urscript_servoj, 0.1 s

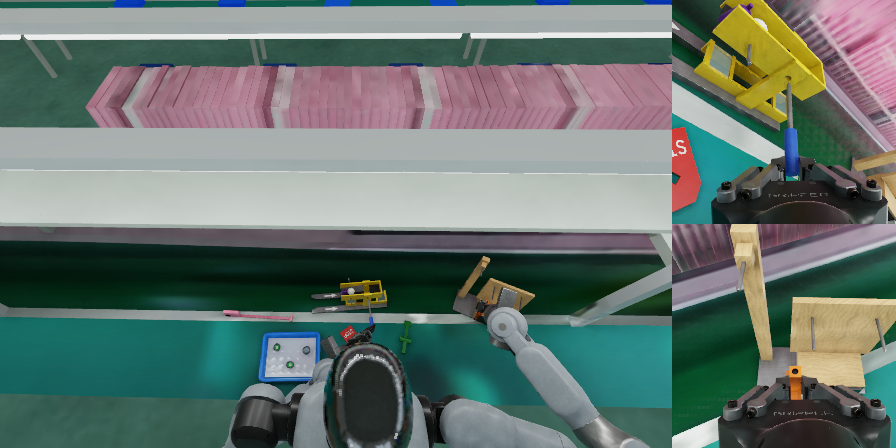R joints 42 -14 -85 131 129 -31 63, 387 -452 234, 52 -22 -82, -38 -93 1, 12. L joints 88 -69 9 -125 -69 8 -37, 348 -68 101, 70 -51 -50, 7 -65 76, 14. Camera -81 37 1383, 57 3 -82, 2 -100 -2
servoj([0.7288, -0.2377, -1.4807, 2.2930, 2.2455, -0.5485, 1.0936]) # right
rq_move(225) # right
servoj([1.5332, -1.1988, 0.1511, -2.1744, -1.2075, 0.1413, -0.6404]) # left
rq_move(221) # left

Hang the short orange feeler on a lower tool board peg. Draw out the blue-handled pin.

servoj([0.6839, -0.2530, -1.4392, 2.2808, 2.2390, -0.5526, 1.0811]) # right
rq_move(255) # right
rq_move(255) # left
